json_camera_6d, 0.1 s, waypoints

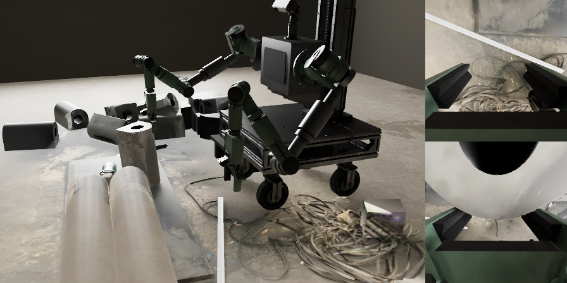R -290 -52 2052, 3 95 32, -25 -30 92, 75. L 68 157 1475, -3 94 34, -34 -33 88, 75. Camera 956, 0 -94 -34
{"right": {"position": [-0.290, -0.052, 2.052], "rotation": [-0.967, 0.106, -0.233, -0.254, -0.299, 0.920], "gripper": 0.075}, "left": {"position": [0.068, 0.157, 1.475], "rotation": [-0.939, 0.093, -0.332, -0.344, -0.328, 0.880], "gripper": 0.075}}

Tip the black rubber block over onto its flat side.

{"right": {"position": [-0.290, -0.046, 2.033], "rotation": [-0.993, 0.046, -0.113, -0.122, -0.306, 0.944], "gripper": 0.075}, "left": {"position": [0.068, 0.157, 1.475], "rotation": [-0.939, 0.093, -0.331, -0.343, -0.328, 0.880], "gripper": 0.075}}
